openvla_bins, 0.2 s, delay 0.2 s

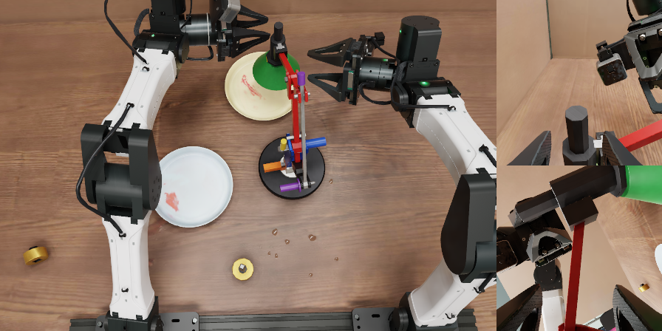R 120 -183 781, -93 -19 33, 10 72 68, 47. L 27 -257 797, 99 -7 11, 10 94 -32, 34. Camera 917, -1 -32 -95

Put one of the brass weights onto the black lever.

128 128 128 128 128 128 128 127 127 128 129 128 129 95
